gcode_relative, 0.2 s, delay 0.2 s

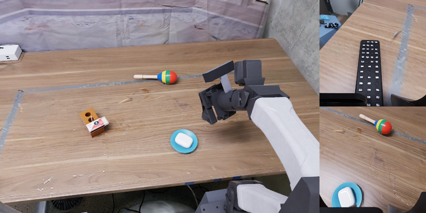R 267 -235 131, 62 30 -72, 42 -91 -1, 57. L 190 542 18, 78 21 -59, 28 -96 3, 74. Camera -128 2 699, 62 -11 -78, -16 -99 1

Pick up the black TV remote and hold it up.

T1 G91 G1 X0.0 Y0.0 Z0.0 A0.0 B0.0 C0.0 S56.3
T2 G91 G1 X1.2 Y-0.2 Z-2.0 A-0.5 B0.2 C-0.1 S73.6
